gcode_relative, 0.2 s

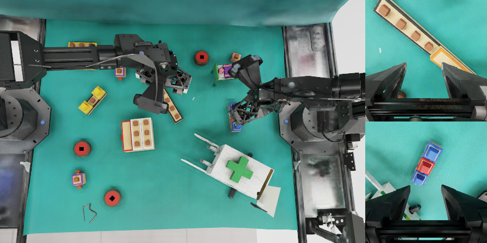R 17 -236 118, 1 6 -100, 51 -86 -4, 47. L 105 6 89, 0 0 -100, 30 95 0, 53. Camera -145 -12 826, 18 -5 -98, 0 -100 5

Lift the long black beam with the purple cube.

T1 G91 G1 X0.0 Y0.0 Z0.0 A0.0 B0.0 C0.0 S48.0
T2 G91 G1 X-12.0 Y-6.6 Z1.3 A-0.4 B-0.1 C-7.7 S53.0
